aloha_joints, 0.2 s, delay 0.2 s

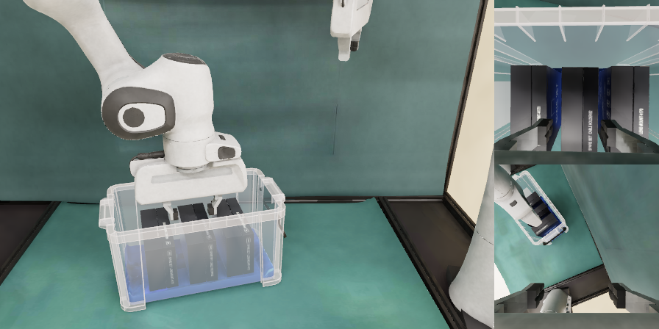R joints -14 -42 -14 -147 -10 104 33, 237 -234 411, 0 -1 -100, 92 -39 1, 78. L joints 17 5 -14 -151 3 155 -45, 121 57 136, 0 0 -100, 25 -97 0, 57. Camera -594 -30 563, 91 -2 -42, -2 -100 0
[0.295, 0.085, -0.250, -2.630, 0.059, 2.712, -0.792, 0.73, -0.239, -0.741, -0.248, -2.557, -0.183, 1.823, 0.572, 1.00]

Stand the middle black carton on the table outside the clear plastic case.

[0.302, 0.107, -0.251, -2.620, 0.072, 2.718, -0.802, 0.76, -0.239, -0.741, -0.248, -2.557, -0.183, 1.823, 0.572, 1.00]
